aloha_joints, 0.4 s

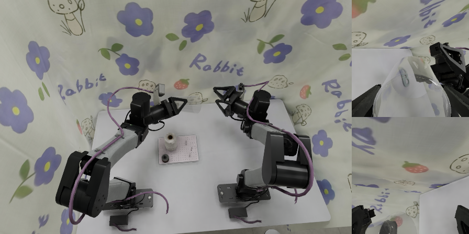R joints -10 79 28 37 -54 66, 356 -156 213, 70 70 -15, 3 -25 -97, 89. L joints -21 74 34 23 37 -48, 311 3 236, 50 -83 -23, -36 -44 82, 62. Camera -149 37 898, 52 -2 -86, -6 -100 -1
[-0.368, 1.283, 0.585, 0.409, 0.638, -0.833, 0.69, -0.183, 1.384, 0.482, 0.638, -0.947, 1.152, 0.99]

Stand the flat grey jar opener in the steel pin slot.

[-0.393, 1.236, 0.732, -0.049, 0.522, -0.585, 0.67, -0.235, 1.450, 0.617, 0.313, -0.790, 0.860, 1.00]
